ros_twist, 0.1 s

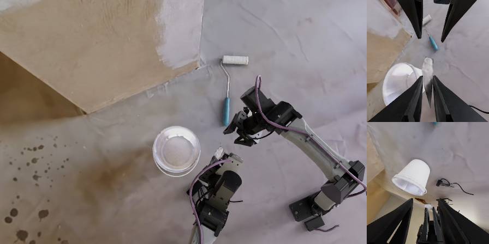R 353 -90 219, 0 59 -81, -84 -44 -31, 46. L 298 -8 218, 62 -35 -70, -72 -60 -34, 18. Camera 292 116 1273, 16 -7 -98, -40 -92 0

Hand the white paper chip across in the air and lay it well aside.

right_twist: {linear: {x: -0.018, y: 0.022, z: 0.000}, angular: {x: 0.00, y: 0.00, z: 0.00}}
right_gripper: {position: 0.045}
left_twist: {linear: {x: 0.008, y: -0.028, z: 0.006}, angular: {x: 0.00, y: 0.00, z: 0.00}}
left_gripper: {position: 0.013}
